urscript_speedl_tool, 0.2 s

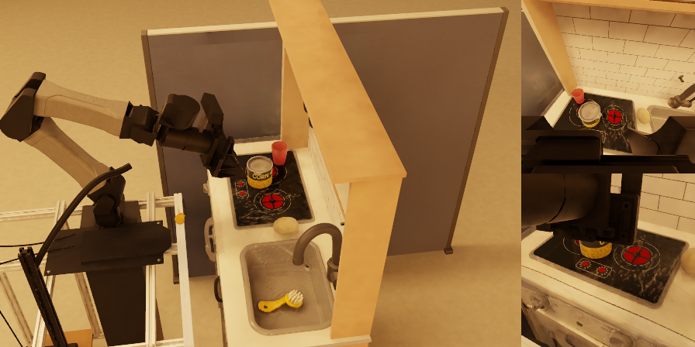R -60 891 1067, 88 41 23, 28 -6 -96, 74. Camera 1074, 0 65 76, 100 0 0

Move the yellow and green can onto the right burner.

speedl(in_tool([-0.017, -0.091, 0.022, 0.05, 0.08, 0.04]), a=5)
rq_move(0)
